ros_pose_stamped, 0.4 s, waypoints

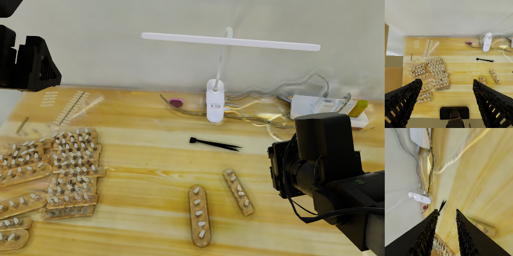R 289 -145 88, 60 17 -78, -75 -20 -63, 36. L 279 268 323, 50 -2 -87, -3 -100 0, 94. Camera 43 -10 559, 56 9 -83, 9 -100 -4
right_pose: {position: {x: 0.2892, y: -0.1453, z: 0.0875}, orientation: {x: -0.750, y: 0.573, z: -0.200, w: 0.265}}
right_gripper: {position: 0.0358}
left_pose: {position: {x: 0.2793, y: 0.2684, z: 0.3225}, orientation: {x: 0.966, y: -0.017, z: 0.259, w: 0.004}}
left_gripper: {position: 0.0940}

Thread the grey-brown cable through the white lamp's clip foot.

finished: true
